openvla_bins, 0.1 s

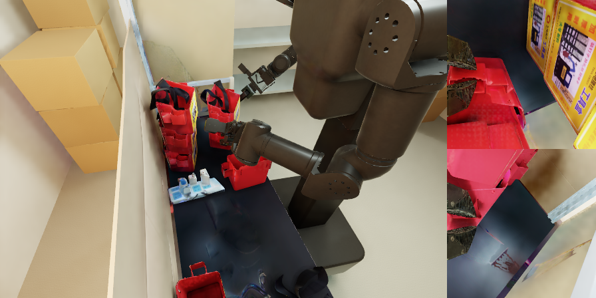R 20 -206 1113, -74 57 35, 21 -30 93, 13. L -5 -51 964, -31 6 95, 18 -98 12, 16. Camera 784, 0 -69 -72

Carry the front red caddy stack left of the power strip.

128 126 127 128 128 128 0 128 127 127 128 128 128 0
